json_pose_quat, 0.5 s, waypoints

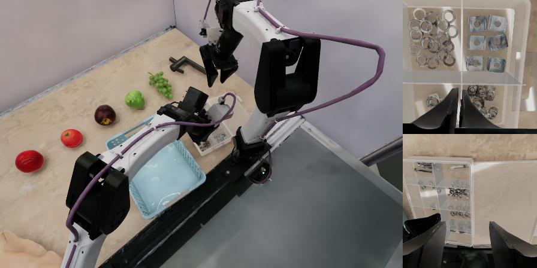R 239 -377 156, 29 16 -94, -22 -95 -23, 45. L 148 -250 24, -12 -56 -82, -98 20 0, 2. Camera -105 -5 689, 36 -32 -88, -66 -75 0
{"right": {"position": [0.239, -0.377, 0.156], "rotation": [0.099, -0.978, 0.125, -0.137], "gripper": 0.045}, "left": {"position": [0.148, -0.250, 0.024], "rotation": [0.232, 0.603, -0.739, 0.189], "gripper": 0.002}}

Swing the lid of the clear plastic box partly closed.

{"right": {"position": [0.193, -0.425, 0.106], "rotation": [0.150, -0.934, 0.145, -0.291], "gripper": 0.088}, "left": {"position": [0.147, -0.247, 0.012], "rotation": [0.226, 0.603, -0.744, 0.179], "gripper": 0.000}}
